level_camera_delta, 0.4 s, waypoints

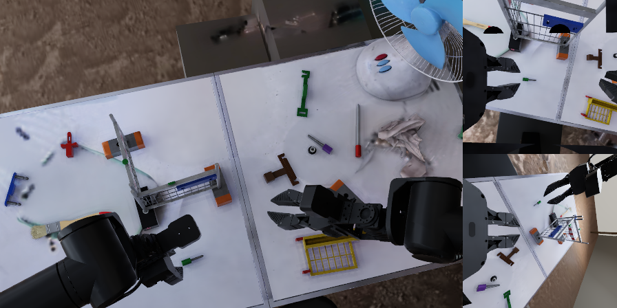R 98 1011 236, -63 74 23, 29 -5 95, 22. L -127 1057 128, 14 99 9, 45 2 -89, 31. Camera 1112, 0 94 34, 100 0 0

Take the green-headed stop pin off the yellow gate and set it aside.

R500500500500500500501 L516502504495514504501
